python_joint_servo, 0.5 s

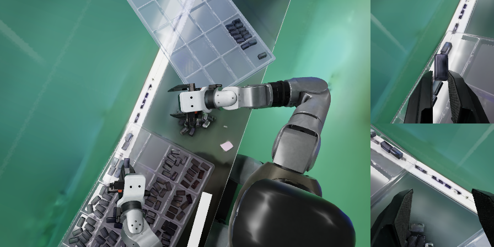R joints 9 -57 -3 -38 38 36 0, 281 -192 128, 83 25 -49, 43 -85 31, 59. L joints -34 38 -33 -8 -10 25 -29, 332 11 102, 52 -71 -47, -85 -39 -35, 13. Camera 169 2 881, 8 -20 -98, -93 -36 0
right.servo_j([0.165, -0.988, -0.051, -0.665, 0.657, 0.621, 0.000])
right.gripper.move(0.059)
left.servo_j([-0.595, 0.661, -0.568, -0.140, -0.172, 0.435, -0.513])
left.gripper.move(0.013)

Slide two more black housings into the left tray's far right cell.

right.servo_j([0.163, -0.840, -0.262, -0.669, 1.013, 0.896, -0.268])
right.gripper.move(0.060)
left.servo_j([-0.502, 0.562, -0.438, -0.131, -0.309, 0.586, -0.400])
left.gripper.move(0.000)
